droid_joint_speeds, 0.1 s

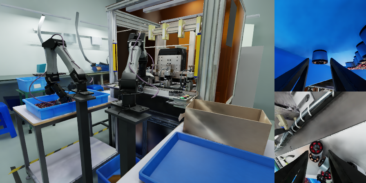R joints 34 136 110 -39 -4 61, 455 92 180, 30 29 -91, -38 -84 -39, 45. L joints 111 128 44 -30 19 -37, -12 413 33, 44 -23 -87, 46 89 0, 48. Camera -444 -705 376, 71 67 -21, 69 -73 0

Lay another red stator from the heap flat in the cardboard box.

[0.01, 0.07, 0.03, 0.05, 0.01, 0.01, 0.50, 0.00, 0.00, 0.00, 0.00, 0.00, 0.00, 0.45]
